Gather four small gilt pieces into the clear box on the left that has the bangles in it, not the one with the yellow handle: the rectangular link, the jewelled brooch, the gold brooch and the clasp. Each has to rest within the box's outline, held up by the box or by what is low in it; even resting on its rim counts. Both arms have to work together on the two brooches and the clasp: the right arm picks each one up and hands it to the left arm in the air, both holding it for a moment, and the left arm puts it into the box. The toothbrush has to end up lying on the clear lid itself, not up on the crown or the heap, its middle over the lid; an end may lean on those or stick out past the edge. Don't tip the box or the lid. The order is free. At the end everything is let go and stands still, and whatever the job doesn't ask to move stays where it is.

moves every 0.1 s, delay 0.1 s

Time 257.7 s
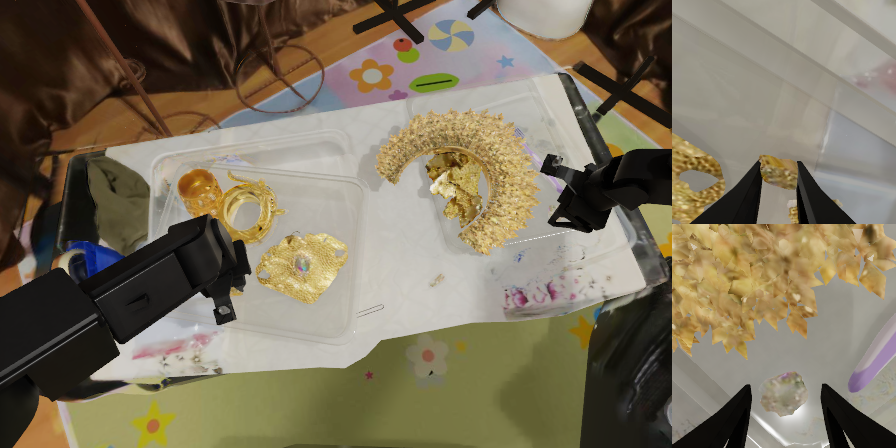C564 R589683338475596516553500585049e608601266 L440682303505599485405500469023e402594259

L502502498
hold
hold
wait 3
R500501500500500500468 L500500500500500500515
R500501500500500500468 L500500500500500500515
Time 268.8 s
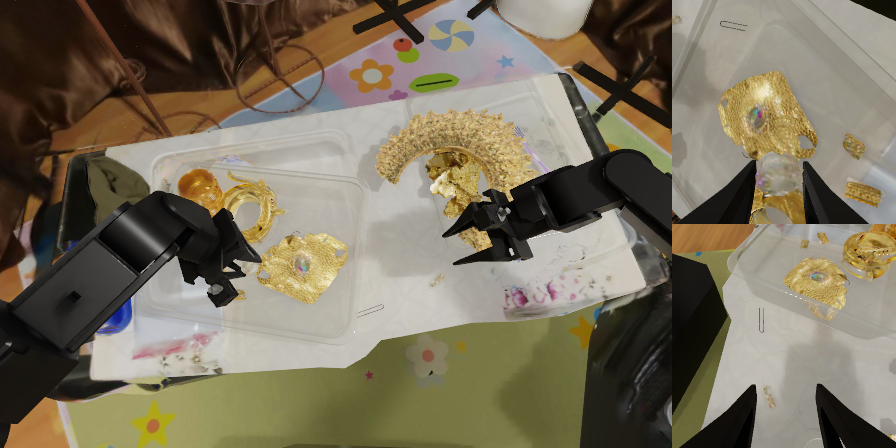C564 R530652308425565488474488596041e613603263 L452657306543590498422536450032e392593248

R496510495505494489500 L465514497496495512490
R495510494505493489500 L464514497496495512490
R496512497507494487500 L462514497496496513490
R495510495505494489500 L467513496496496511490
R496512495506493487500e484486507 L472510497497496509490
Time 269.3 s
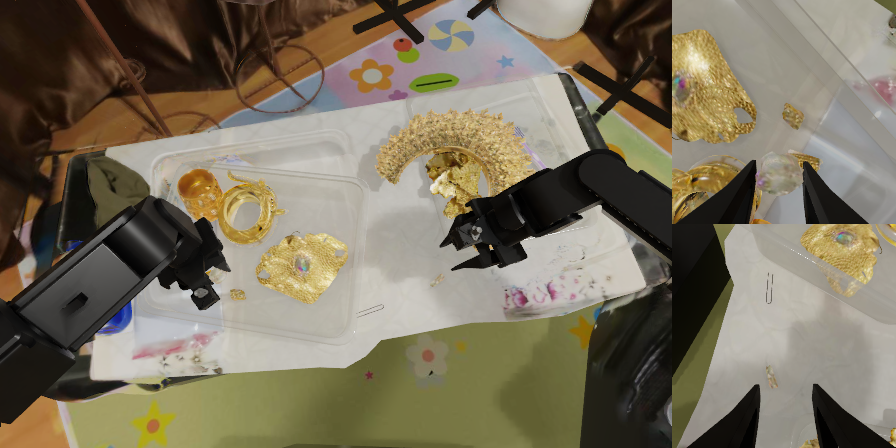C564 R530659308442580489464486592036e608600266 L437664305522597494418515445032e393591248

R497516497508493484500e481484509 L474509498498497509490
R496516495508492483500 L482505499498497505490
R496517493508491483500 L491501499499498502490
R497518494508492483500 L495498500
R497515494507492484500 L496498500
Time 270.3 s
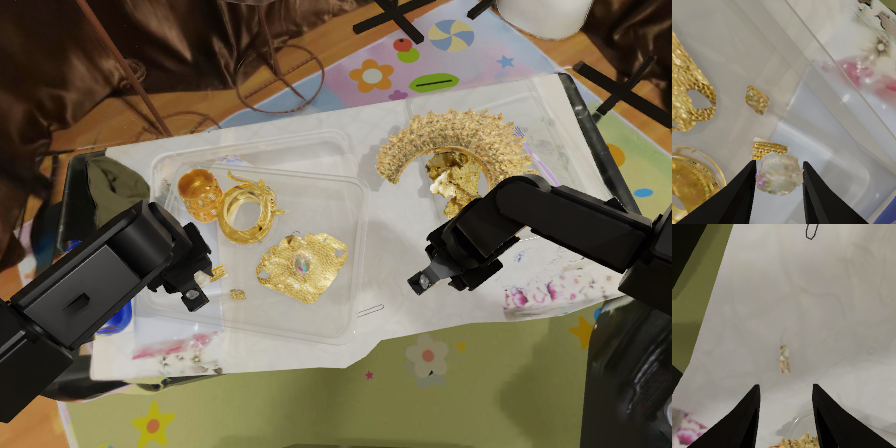C564 R531673306486599500443492582036e594593272 L429667305514599492419506442032e394590249

R498503497503497495500
R496504497502496495495
R497505498503496493495
R496504498502497495500
R498501499501498498500
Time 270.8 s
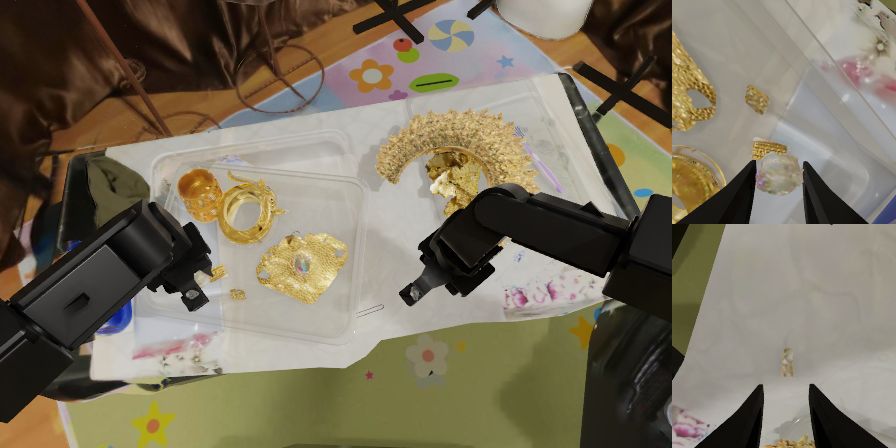C564 R531676306496600504439495579031e589593274 L429667305514599492419506442032e394590249

hold
hold
hold
hold
hold
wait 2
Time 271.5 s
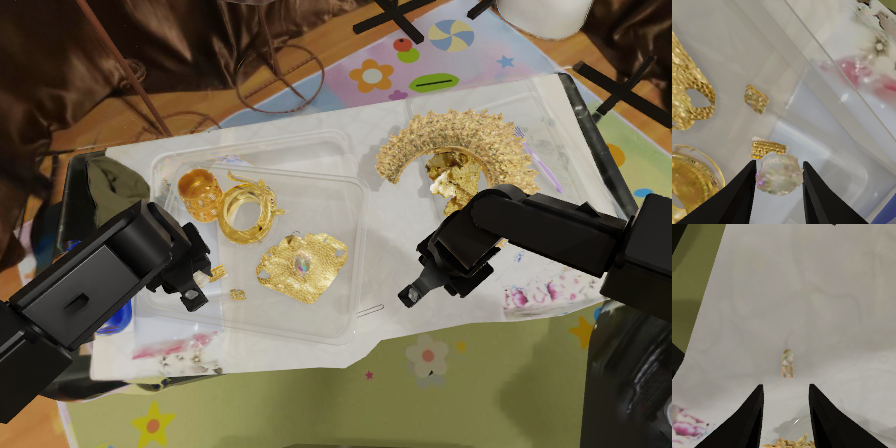C564 R531676306497600504438495579031e588592274 L429667305513599492419506442032e393590249

hold
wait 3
R499509501499502499500 L500508500499499500490
R499518503497503498500 L500516500498499501490
R499520502497503498500 L501521500497499501490
R503518503498504499500 L502524498496499500490
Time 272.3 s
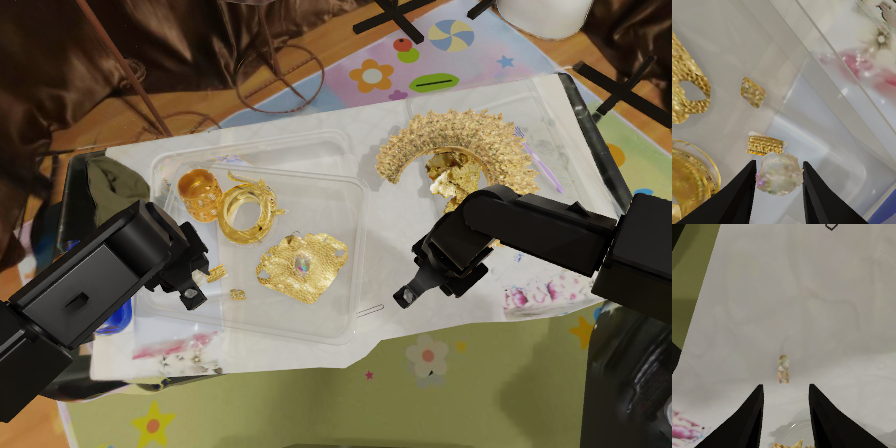C564 R529677306499600504438496578031e586592274 L427669305512599493420505440032e394590249

R504516500498503499500 L505521499497500500490
R503512501498503500500 L506516499
R502512501498503500500 L506514499497500500490
R502513500498502500500 L506513499497500500490
R502514499 L507512500
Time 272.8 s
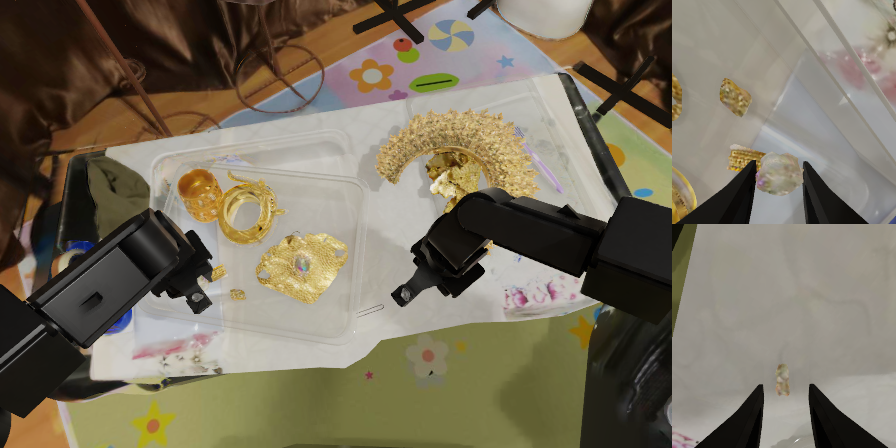C564 R530681307500600503440498580031e584595275 L426675305510599490421502439032e395594251

R501512499498502500500 L506511498
R501509499 L505511498497501499490
R501506500 L505512499497500500490
R502506499 L506511500
R502506499 L506510498
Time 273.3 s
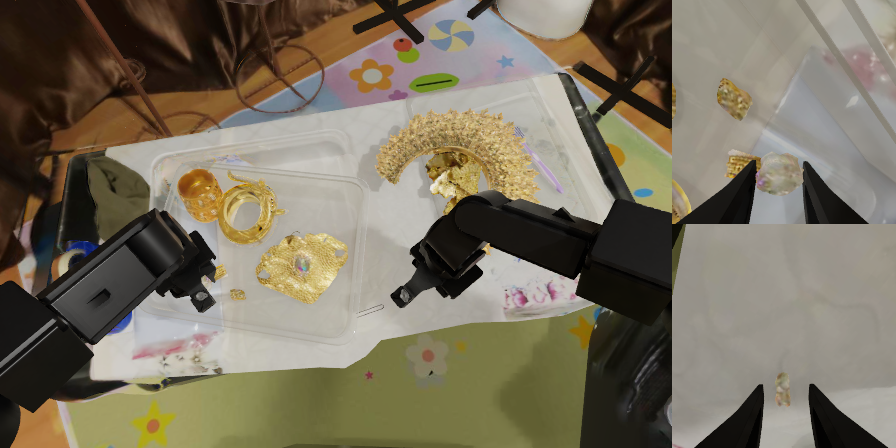C564 R530683307500600502440498580031e584597275 L427678305510599489421501438032e396595252

R502506499 L505506498
R501504500 L505505499
R501502500 L505505499
R501502500 L505505499
R501502500 L505504499
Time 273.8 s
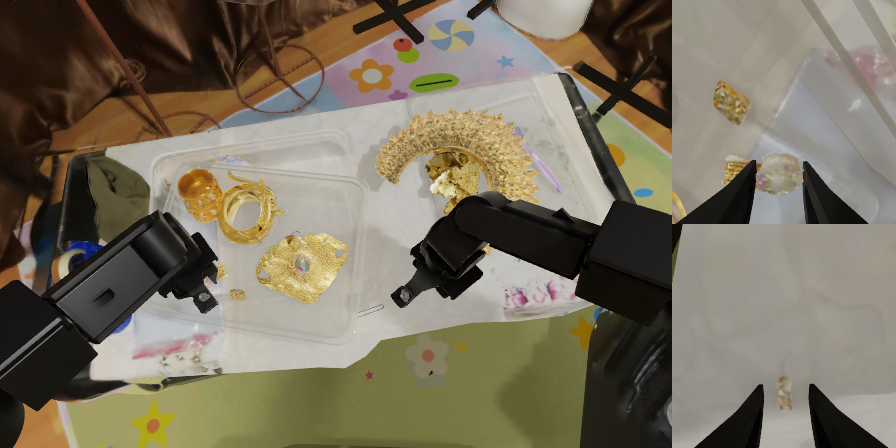C564 R530684307500600501441499580031e584597275 L427679305510599488421500438032e396596253

L503502499
hold
hold
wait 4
R500502500500501500468 L500500500499500500515
R500502500500501500468 L500500500499500500515
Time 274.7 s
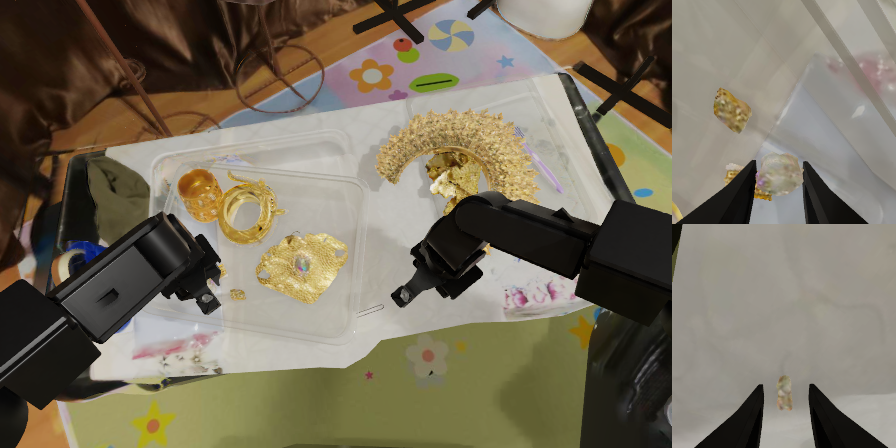C564 R530684307500600501441499581025e584597275 L428680305510599487421500438033e397596253

R500502500500500500482 L500500502500500500513
R501502500500500500492
R501502500500500499492
R501501500500500499492
hold
R501491500502499501492 L501489500502502498500
R500480500503497502492 L502478501505502497500
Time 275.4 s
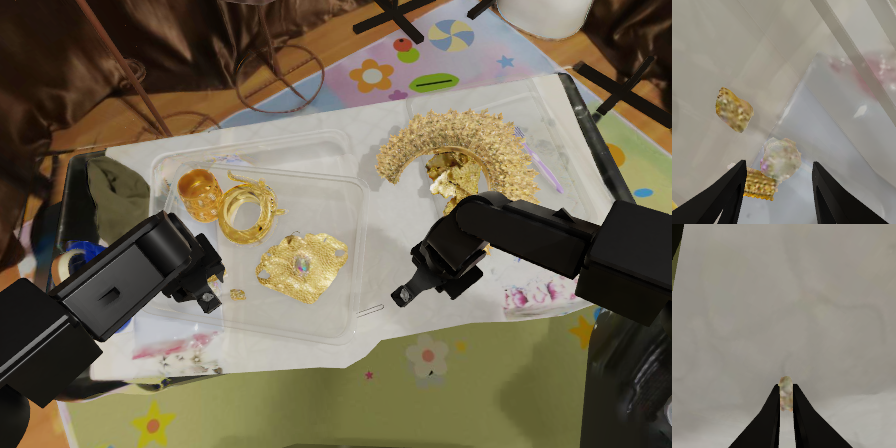C564 R530684307500600501441499581008e585597275 L428680305511598486421500439046e397596253

R500467501500499508492 L516468502507503492500
R501459502497502514492 L527462504509504486500
R503459509497506516492 L534466506508504484500
R503467506496506514492 L533472505507503486500
R501476503497504511492 L526479504506503489500
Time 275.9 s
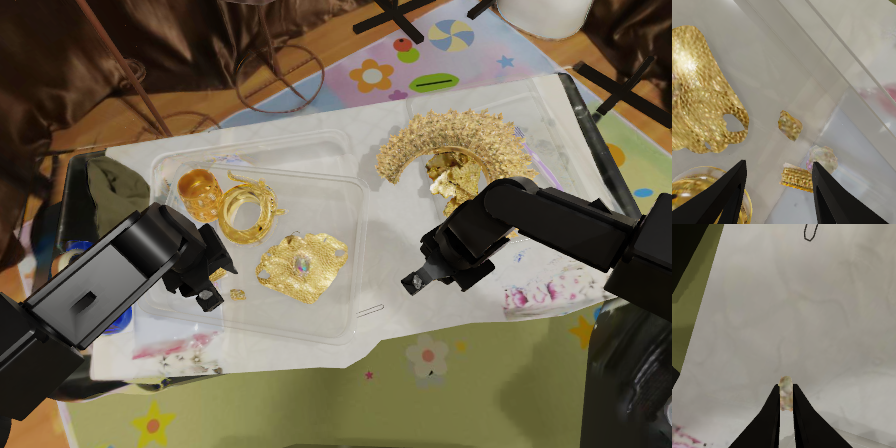C564 R529675306483598496445494583008e592595273 L439668306529596493420520443046e393594249

R502476504497504511492 L526480502505503488506
R503474504496505512492 L528482501504502487506
R504476506496506511492 L524485501504502489500
R505477507496506511492 L525484501504503489500
R503475506496506512492 L530482501504503487500
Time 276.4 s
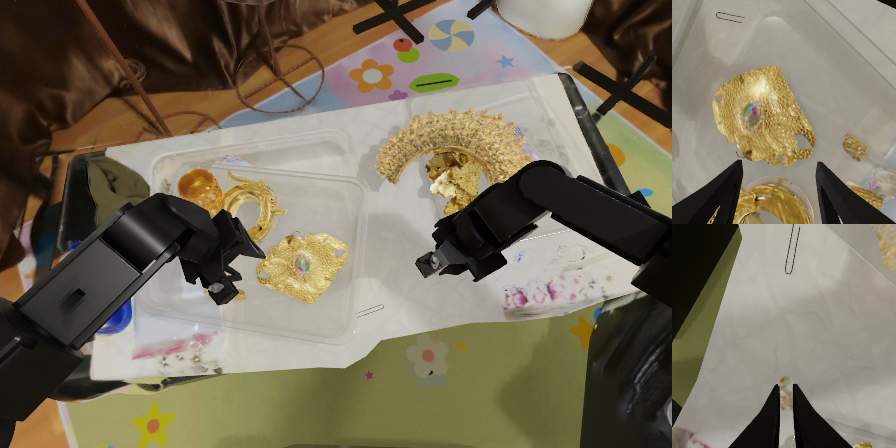C564 R528666306463592489453491588008e599594270 L455658307550587498425542449051e392596248

R505476507497506511492 L527483501504503489500
R505478505496506511492 L527484501504503489505
R503477504495506512492 L533482501504504487505
R505480504496505510492 L531484501504504488500
R505479504496506511492 L530484501504503488500
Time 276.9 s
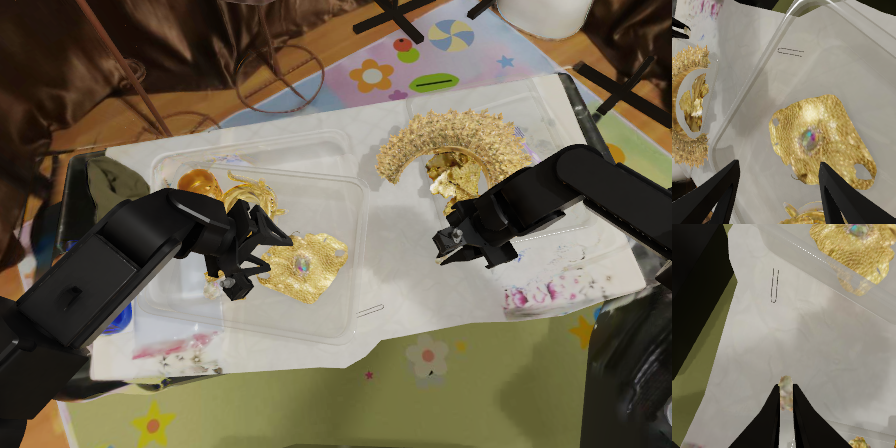C564 R528659307446583486462491592008e604595268 L467650309566575501433559454056e392598248

R504477504495506513492 L531482501504503487500
R506480504496505511492 L529484500504504489500
R505479505496506511492 L530483501504504489500
R504476503495506512492 L532481501504503487500
R506479503496505510492 L529484501504503488500
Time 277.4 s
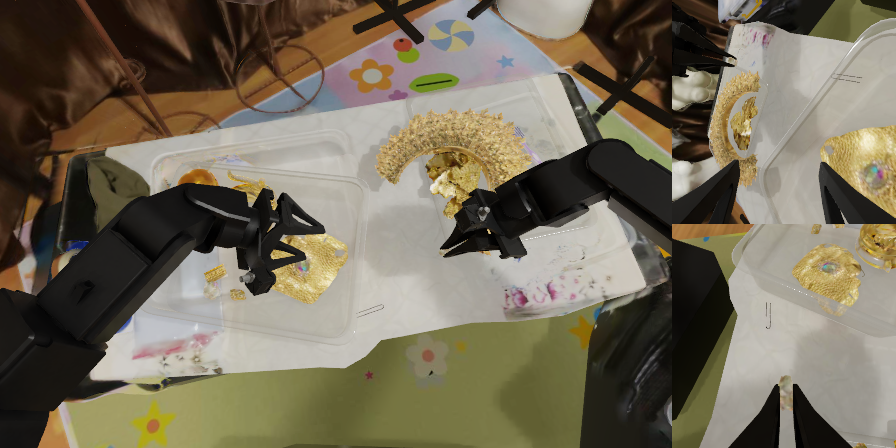C564 R528651307430569484472494596008e609597265 L481642310580560502446574461056e395602251

R506480505496506510492 L529484500504503488506
R504477504495507513492 L531482501504503487506
R506479504497506511492 L528483501504503489500
R507479503497505510492 L529483501503503489500e511518510
R504476501495505512492 L530482502504503487500e512520510
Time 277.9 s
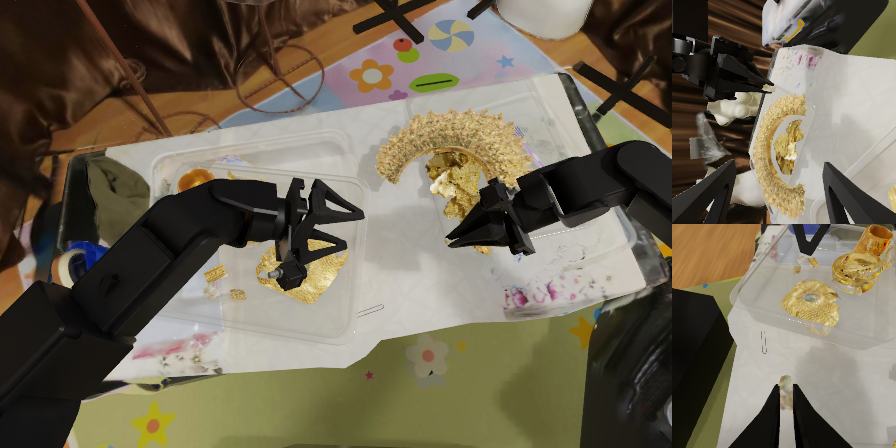C564 R529644309417554486482498598008e613598263 L496633310591542501461586468061e399608255

R503479501496504511492 L528483502504503487500
R505480501496505511492 L526484503503503488505
R504477501495506513492 L527481505503502487505
R506479500497504510492 L526484504502502489500
R504476498496504512492 L527485502503502489500
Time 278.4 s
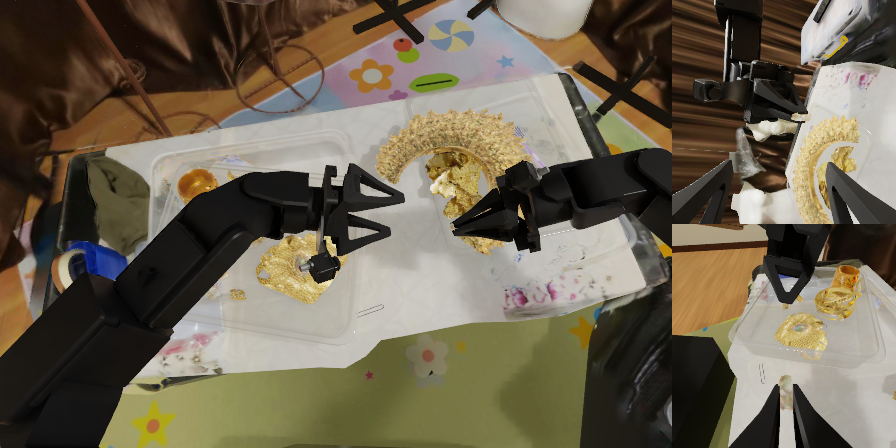C564 R529637310407535491492505600008e616600260 L510625311598521497479595475065e406615260

R501471498495505515492 L528482504504501487500
R503480496497503510492 L520488502502502491500
R503479496496503510492 L516496501500501496500
R502472498494505515492 L513497503500499497500
R504472496495505515492 L514498502
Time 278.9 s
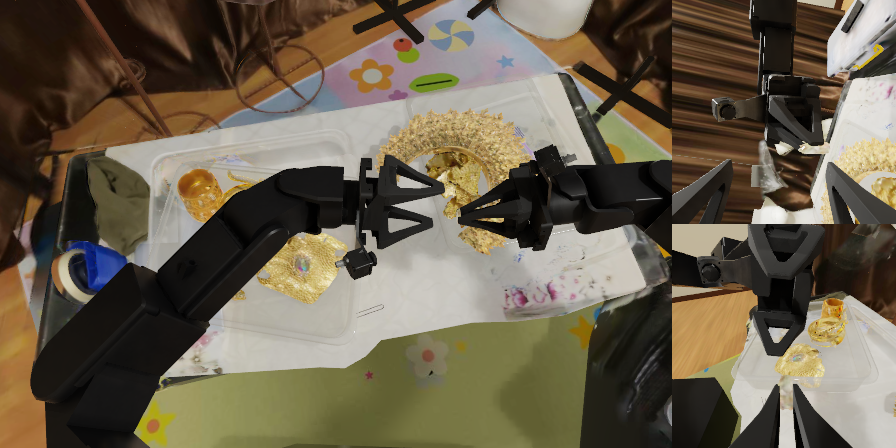C564 R529628312401514498499513599008e620603258 L522619311600507495492597479065e414620265

R504475495495505514492 L517499499
R503481494498502508492 L509499500
R497485493500500505492 L502500501
R493485495500500504492 L499500502
R491485494500499504492
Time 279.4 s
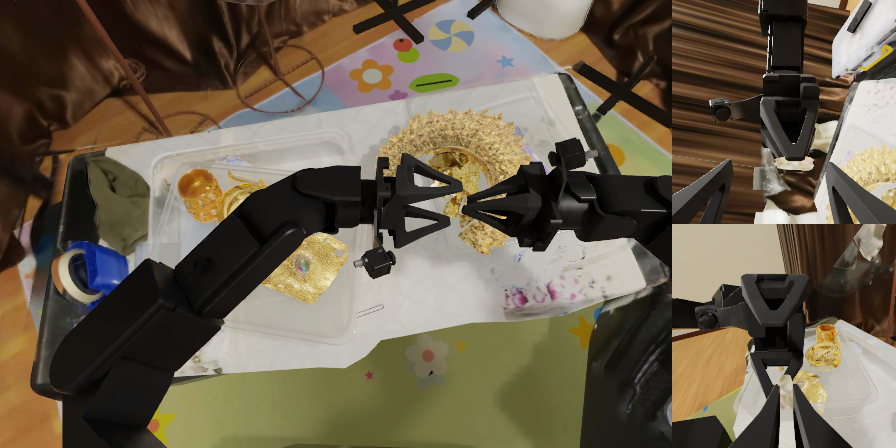C564 R529622312400499505505520598008e622605256 L527619311600506495493598479065e417621267

R493488494501499503492
R493488494501498502492
R490489493502497502492
R488489493502497502492
R487489493502498501492
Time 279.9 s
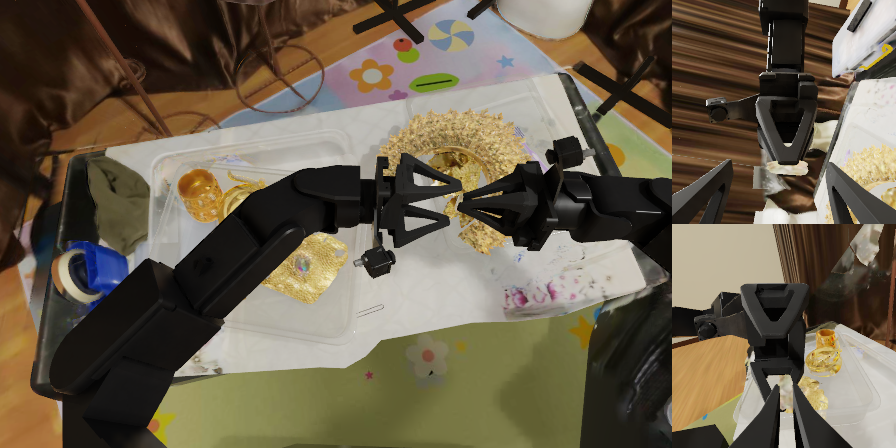C564 R527621313400497506505521598008e622605256 L527619311600506495493598479065e417621267

R490489493
R493489492502497502492
R494489493502497502492
R495490494
R496490495
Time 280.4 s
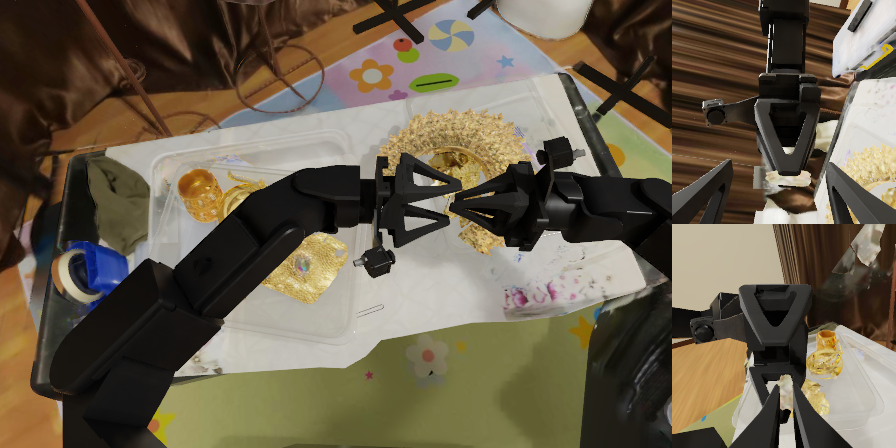C564 R525621313400497506506521598008e621605257 L526619311600506495493598479065e417621267

R497490495
R497492495
R497494496
R498496498
R499497499
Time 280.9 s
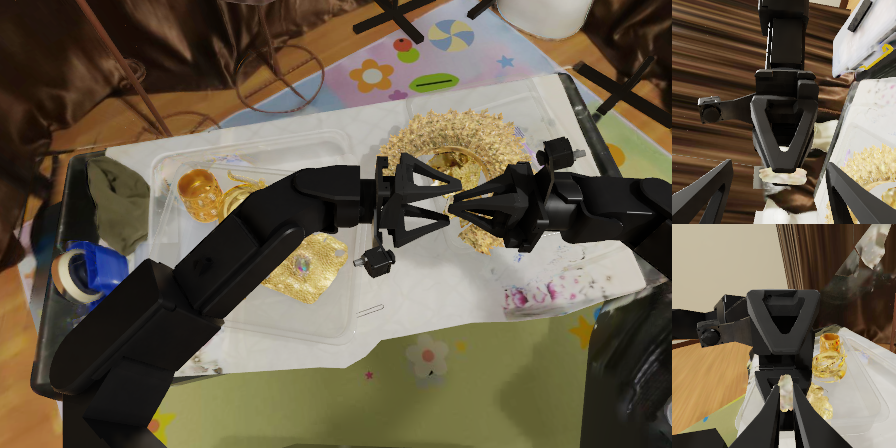C564 R524620311400496505504521598008e621605257 L526619311600506495493598479065e417621267

hold
hold
L500500500500500500460
L500500500500500500460
L500500500500500500465
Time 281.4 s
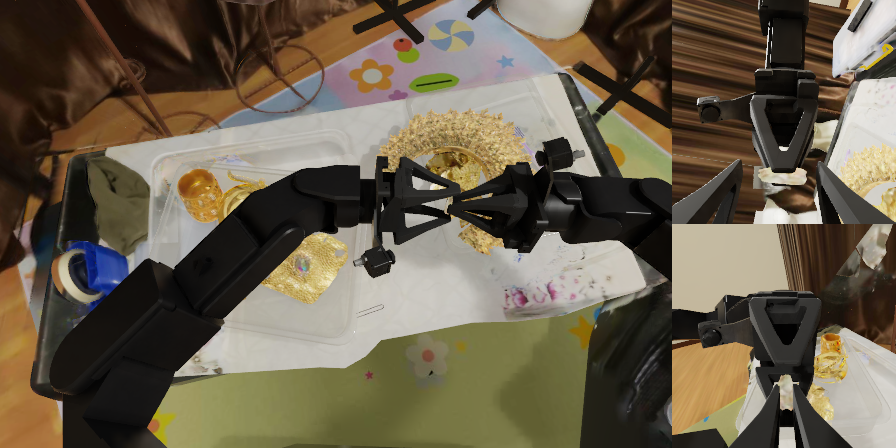C564 R524620311400495505504520598008e621605257 L526619311600506495493598479041e417621267

L500500500500500500485
L500500500500500500488
L500500500500500500488
L500500500500500500488
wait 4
R501501500499500499515
R500501500500500499515
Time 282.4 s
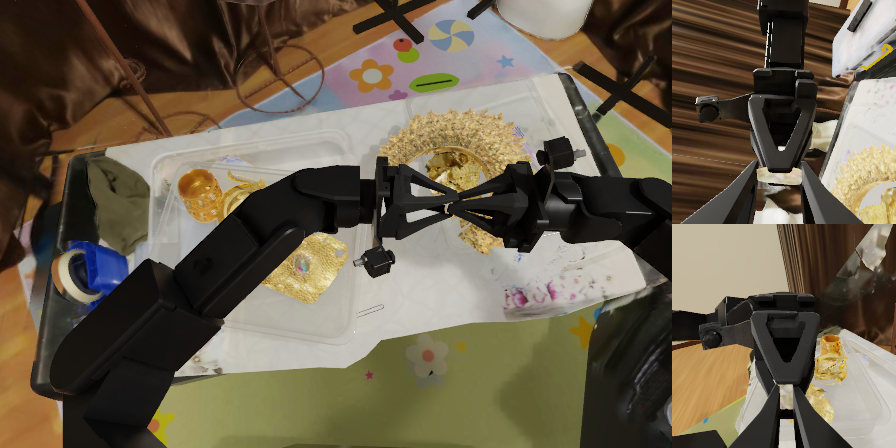C564 R524619311400495505504521598009e621605257 L526619311600506495493597479029e417621267

R500500500500500500513
hold
hold
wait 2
R509500501500501500500 L489501500501499502490
R517500501500502499500 L479503500501498504490
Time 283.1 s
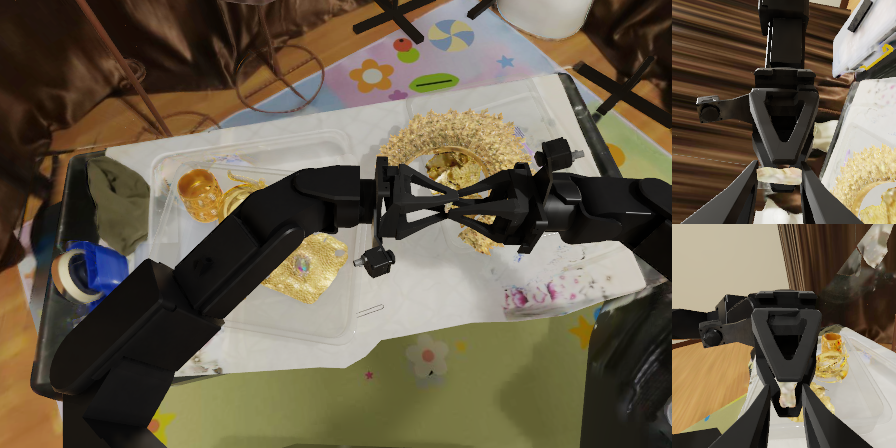C564 R524620311400496504503521598022e622605256 L526619311600506495494598479029e416621266

R530502502500503499517 L468509500500498510490
R541502502500503500517 L465515498499500514490
R534503504500504499510 L475509498501500512490
R534504506500504499519 L477507498501500512490
R538504505499502500519 L474514496500501515490
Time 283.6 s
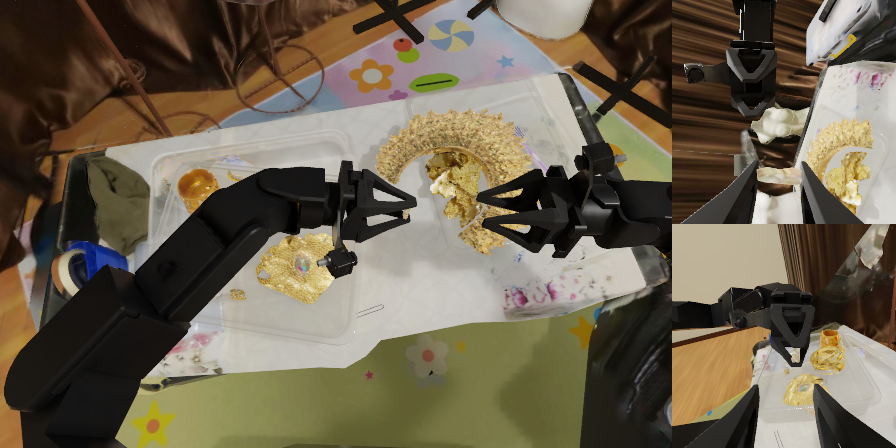C564 R535619309400496504503520598042e627604251 L513626312598522497478595476029e409616262

R535505508499504499511 L476510498500500512490
R529507510499505499510e510505490 L475510499500500512490
R523506504500502499509e508506492 L472514497500501515490
R520501505500503501506 L476510499500500512490
R516505506499504500500 L475509499500500512490
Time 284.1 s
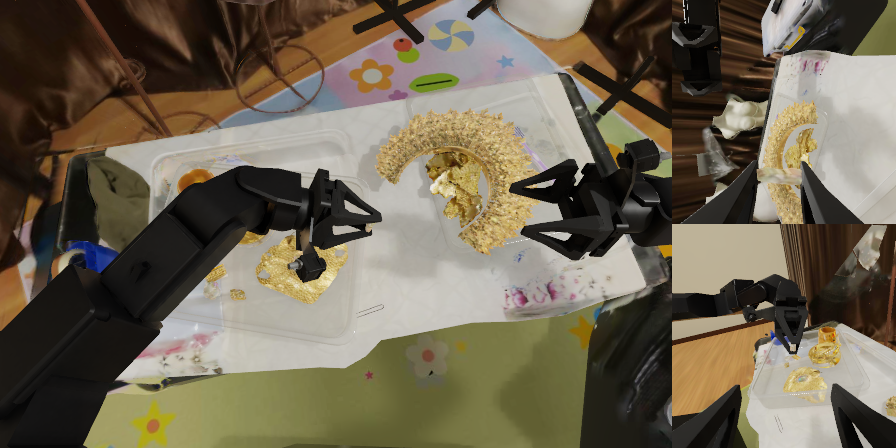C564 R545619309400496504503519598064e630604248 L501634312590544496457587476029e404609260

R510505504 L472515498499501515490
R507504503 L475511499499500512490
R507504503 L474510500500499512490
R507504503 L471514500500500515490
R507504503 L475510499499500511490
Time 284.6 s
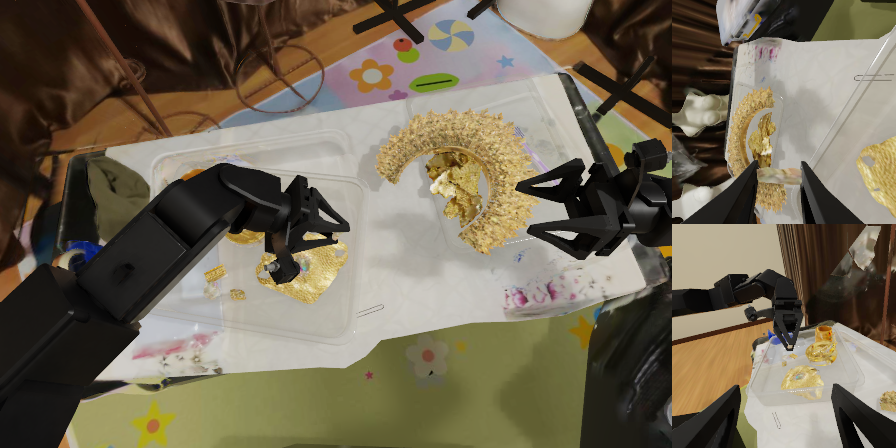C564 R547619309400496505505519598064e631604247 L489641312577563494438574475029e401602258

R506503503 L474510500499500511490
R504501502 L470515500499500515490
L474511501499499512490
L473510501499499512490
L468514501499499515490
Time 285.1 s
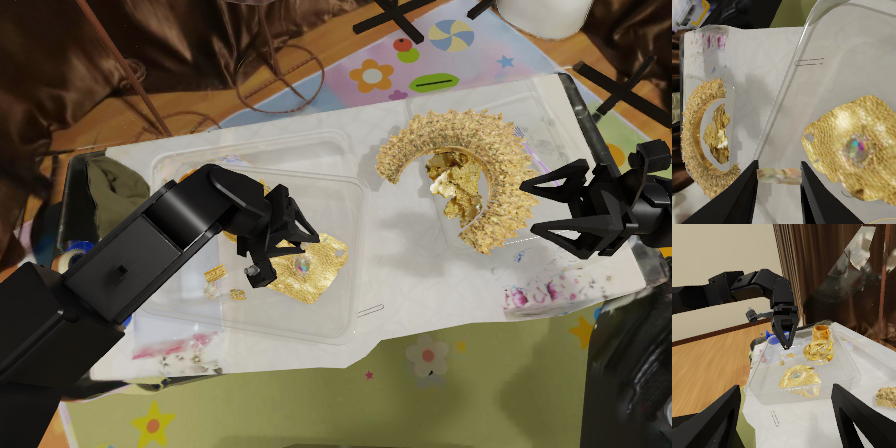C564 R548620310400496507506520598064e631605247 L477649311562578492423559475029e400597257

L474510501499499512490
L473510501499499512490
L468514501499499515490
L474511500499499511490
L473511500499499512490
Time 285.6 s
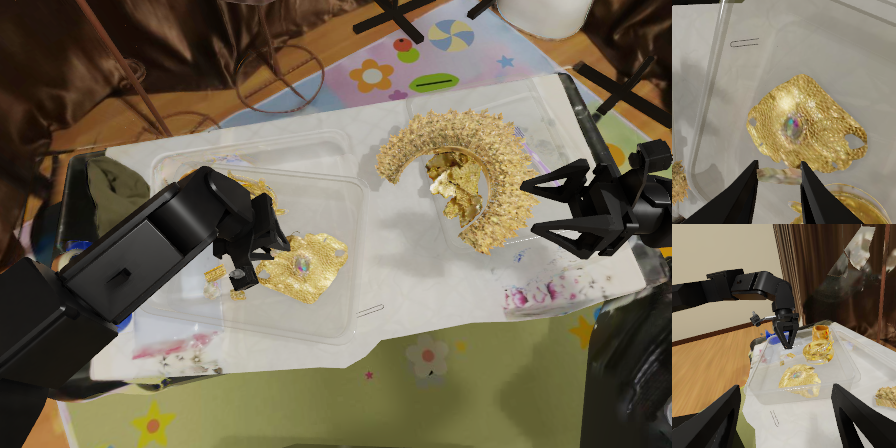C564 R548620310400496507506520598064e632605247 L464656312542590491412539474029e401593257

L468513501499499515490
L475509501499499511490
L479508501499499510490
L480507501499500510490
L482506501499500508490
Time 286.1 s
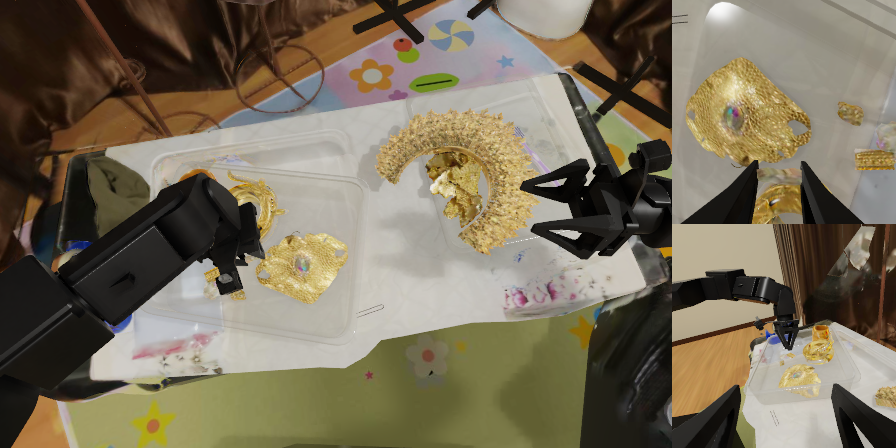C564 R548620310400496507506520598064e632605247 L451663312523597490406520473029e401591257

L485505502500500507490
L488503502500500506490
L494499502501500503490
L496499502501500503490
L495499502501500504490
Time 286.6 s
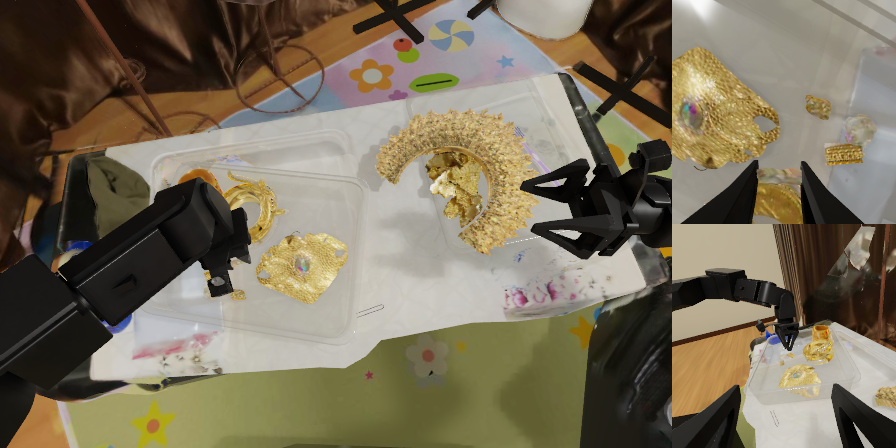C564 R548620310400496507506520598064e632605247 L445666311515598488405511472029e402590258

L494500502500501504490
L495500502500501504490
L495500503501501504490
L497499503
L499498502
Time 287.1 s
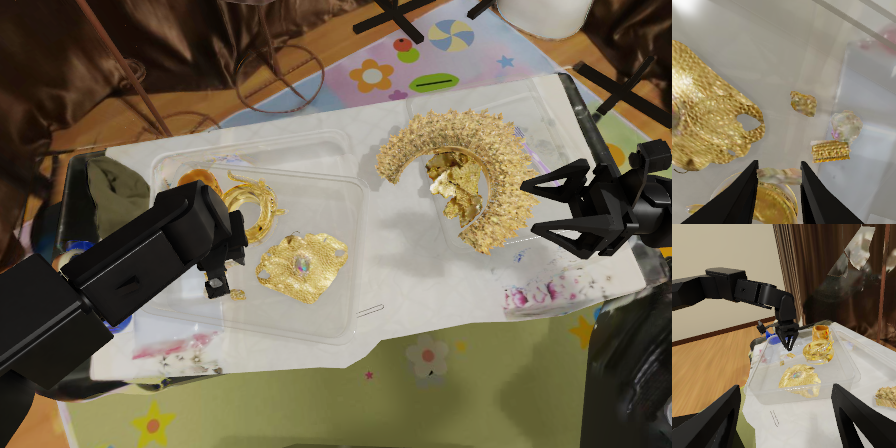C564 R548620310400496507506520598064e632605247 L442668311509599488404506473029e402589258

L500497503
L500497503
L500497502
L500497502
L500497502
L501498501
hold
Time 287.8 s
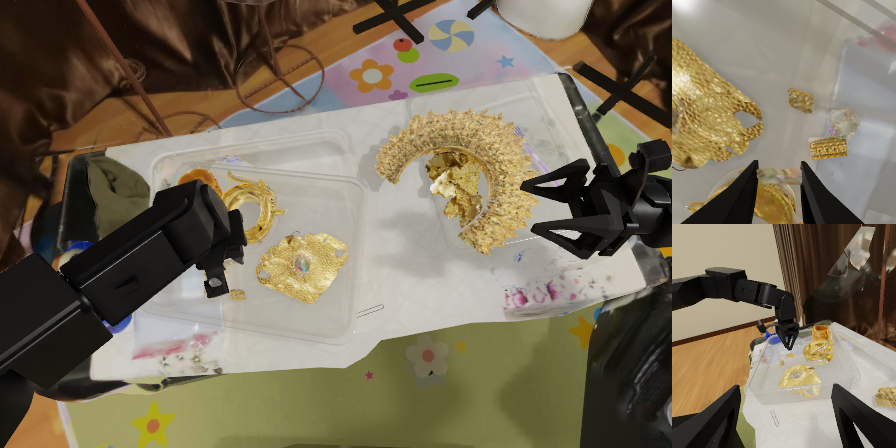C564 R548620310400496507506520598064e632605247 L442668312509599489404505473029e403589258

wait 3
L500511500498499501490
L500522500497498502490
L500530500496497502490
L499536495494497502490
L497529496495497502490
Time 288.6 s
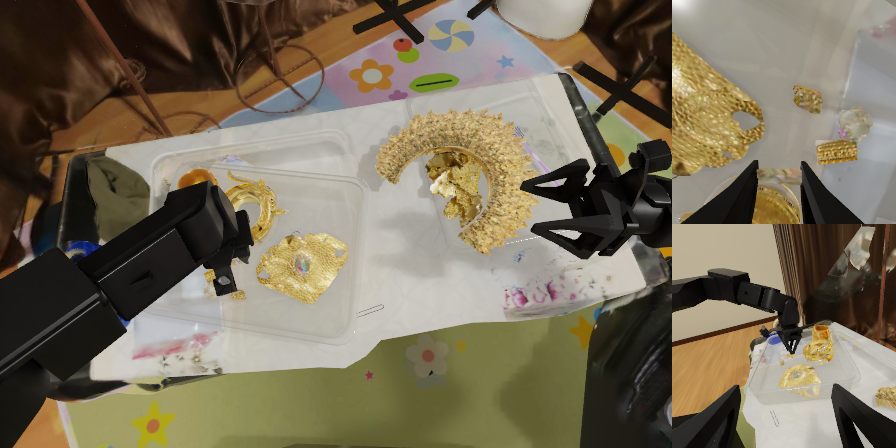C564 R548620310400496507506520598064e632605247 L442673313506599488404502472029e405591261

L498521497496498501490
L498512498497498500515
L498508497498499500515
L499506496499499500512
L500506496
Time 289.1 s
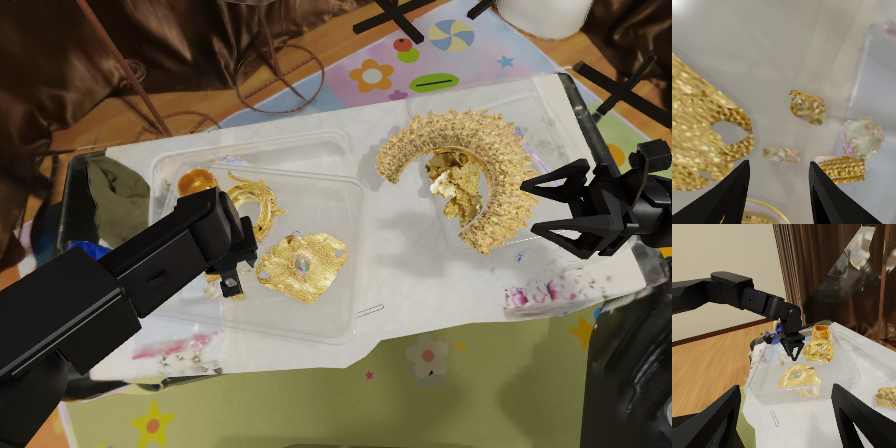C564 R548620310400496507506520598064e632605247 L442679313504599485405499470042e408595263

L500506496
L500506496
L501505496
L500492498500500499500
L500481499502501498500
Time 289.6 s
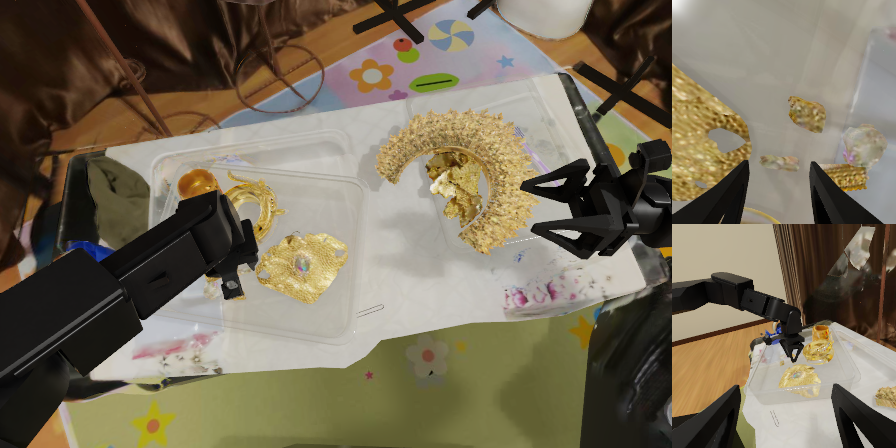C564 R548620310400496507506520598064e632605247 L442680312504599484405499469042e407595263

L500463501504502498500
L498447503507502498500
L497441504509502497515
L499444501509503497515
L499456501507502497517
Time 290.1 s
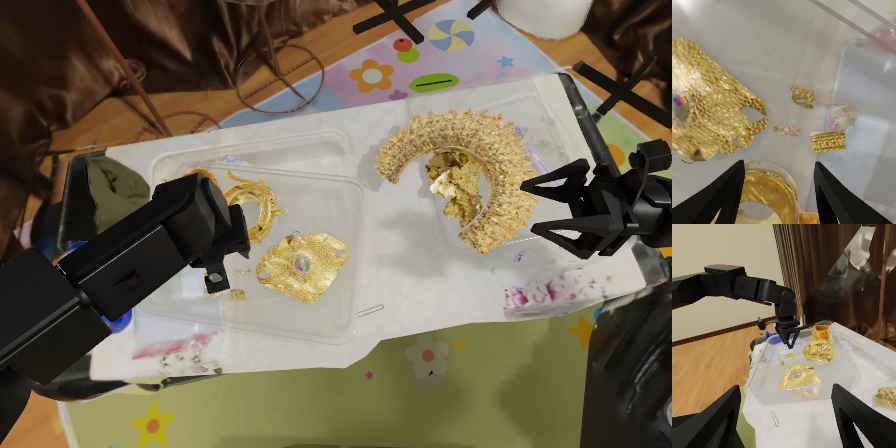C564 R548620310400496507506520598064e632605247 L442662312508599490404505473052e403586258

L500464501506502498509
L499481501504501499505e497486492
L498490501e498491495
L496496500
L497498500
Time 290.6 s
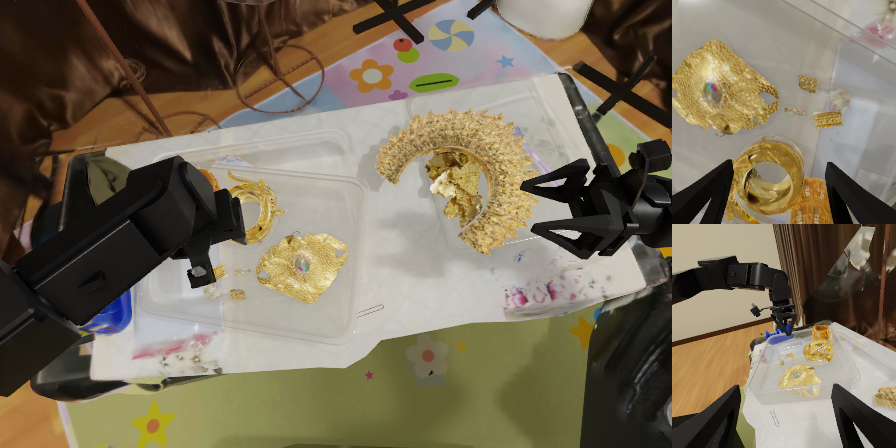C564 R548620310400496507506520598064e632605247 L443651313511599495404510475065e401580254

L498498499
L497498499
L498498500
L498498501
L499498501
L499498501
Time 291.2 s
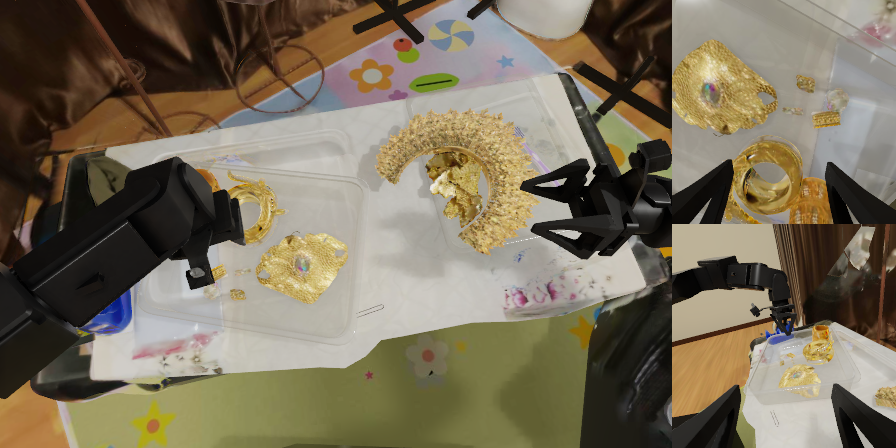C564 R548620310400496507506520598064e632605247 L443651312511599496404510475065e400579254

hold
hold
hold
hold
hold
